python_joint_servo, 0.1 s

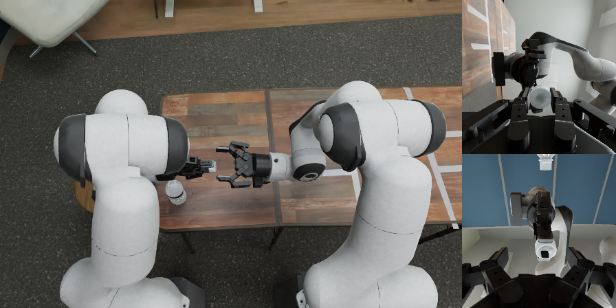R joints -4 37 9 -138 94 81 -40, 377 56 271, 0 97 25, -100 0 0, 85. L joints -24 36 37 -141 -84 64 36, 367 85 271, -3 -100 7, 4 7 100, 29. Camera -25 19 1199, 42 0 -91, -4 -100 -1
right.servo_j([-0.065, 0.653, 0.151, -2.408, 1.643, 1.407, -0.706])
right.gripper.move(0.085)
left.servo_j([-0.417, 0.624, 0.647, -2.456, -1.472, 1.122, 0.630])
left.gripper.move(0.029)

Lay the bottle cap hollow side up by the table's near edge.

right.servo_j([-0.062, 0.673, 0.151, -2.393, 1.643, 1.410, -0.712])
left.servo_j([-0.408, 0.649, 0.623, -2.439, -1.525, 1.117, 0.657])
left.gripper.move(0.000)
